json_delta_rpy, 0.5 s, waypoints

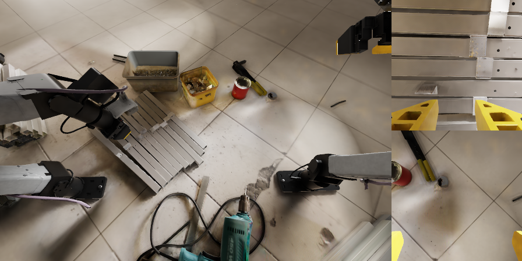R 272 -438 311, 49 1 -87, 2 -100 -1, 94. L 182 242 83, 19 -17 -97, -69 -73 -1, 31. Camera -82 -4 559, 47 -2 -88, -3 -100 1

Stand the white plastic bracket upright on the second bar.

{"right": {"position": {"x": 0.1, "y": 0.0, "z": 0.1}}, "left": {"position": {"x": -31.7, "y": -2.9, "z": -8.8}, "rotation": {"roll": -14.1, "pitch": -11.2, "yaw": 1.5}, "grip": 0.33}}
